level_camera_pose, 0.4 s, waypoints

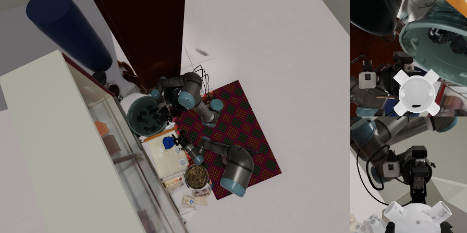R -54 1076 171, 39 -12 -91, -55 -82 -13, 51. L -9 1042 104, -60 31 74, -58 47 -67, 76. Camera 1459, -1 98 22, 100 1 0
R487769293539488409445418487051 L498761276440531574442547433076

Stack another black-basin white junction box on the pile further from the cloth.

R487769293539488409445418487011 L489768289439530574443548433076
